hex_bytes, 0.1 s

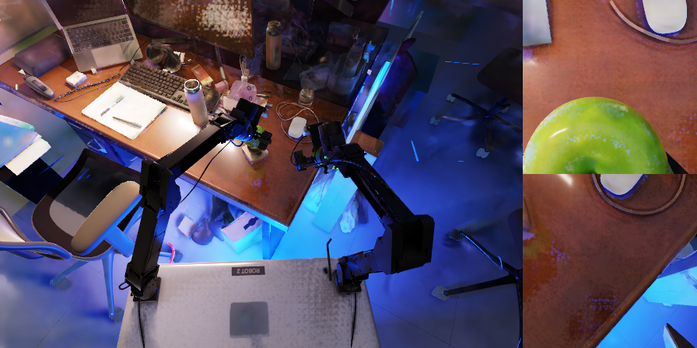R 168 747 546, -16 79 59, 96 -1 28, 87. L -24 771 652, 30 80 53, 87 0 -49, 79. Camera 886, 0 84 54, 100 0 0

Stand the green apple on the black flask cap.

8008008008008008000147F97FE8078008008004B5
